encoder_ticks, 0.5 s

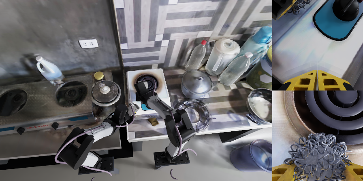R joints 24 96 66 -27 14 20, 398 -98 114, 57 -1 -82, -1 -100 0, 47. L joints -38 88 34 17 6 16, 302 -22 81, 57 -56 -60, -78 -61 -17, 0. Camera -93 -29 978, 53 -2 -85, -9 -100 -3
2315,3144,2796,1738,2206,2279,47,1620,3045,2432,2237,2118,2231,0

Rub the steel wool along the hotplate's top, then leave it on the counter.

2157,3098,2740,1744,2101,2123,37,1622,3063,2430,2233,2117,2234,0
